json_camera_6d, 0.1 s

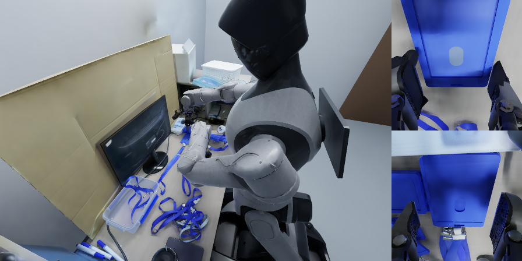R -51 -27 1358, 0 80 60, 31 -57 76, 76. L 49 191 1078, 7 76 65, 96 12 -25, 64. Camera 856, 0 -79 -61
{"right": {"position": [-0.051, -0.027, 1.358], "rotation": [-0.950, -0.187, 0.249, 0.311, -0.572, 0.759], "gripper": 0.076}, "left": {"position": [0.049, 0.191, 1.078], "rotation": [0.273, -0.638, 0.720, 0.959, 0.123, -0.254], "gripper": 0.064}}

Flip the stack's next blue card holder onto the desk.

{"right": {"position": [-0.051, -0.027, 1.358], "rotation": [-0.950, -0.187, 0.249, 0.311, -0.572, 0.759], "gripper": 0.076}, "left": {"position": [0.048, 0.200, 1.085], "rotation": [0.330, -0.580, 0.745, 0.944, 0.207, -0.257], "gripper": 0.058}}
